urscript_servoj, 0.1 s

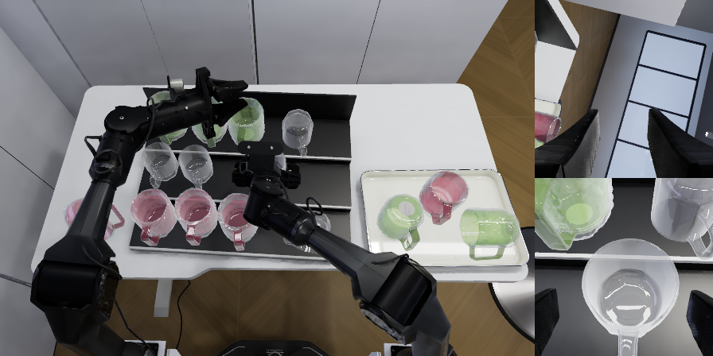R joints 53 113 -94 -44 53 74, 401 17 147, 72 -1 -70, -2 -100 -1, 88. L joints -5 101 -94 -82 55 -16, 462 69 328, 51 -84 -19, 28 -5 96, 34. Camera -7 -7 881, 46 3 -89, 2 -100 -2
servoj([0.9296, 1.9742, -1.6491, -0.7661, 0.9169, 1.2899]) # right
rq_move(31) # right
servoj([-0.0787, 1.7663, -1.6371, -1.4305, 0.9524, -0.2753]) # left
rq_move(169) # left

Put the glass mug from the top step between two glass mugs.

servoj([0.8571, 1.9022, -1.6790, -0.6148, 0.9935, 1.0571]) # right
servoj([-0.0942, 1.7719, -1.6378, -1.4446, 0.9369, -0.2821]) # left
rq_move(168) # left
